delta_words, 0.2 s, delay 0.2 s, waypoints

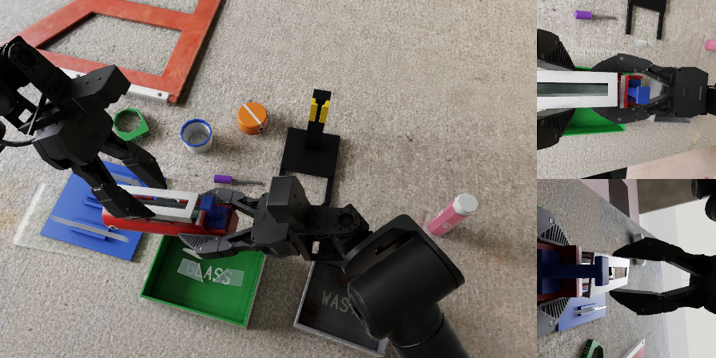R -121 624 206, -92 35 15, 20 9 98, 52. L -177 575 226, 48 84 -28, -20 -20 -96, 44. Camera 761, 0 91 41, 100 0 0

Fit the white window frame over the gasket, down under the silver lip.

R right 0 tipaway 0 close 14 L down 4 near 6 tipaway 2 tipright 1 close 14
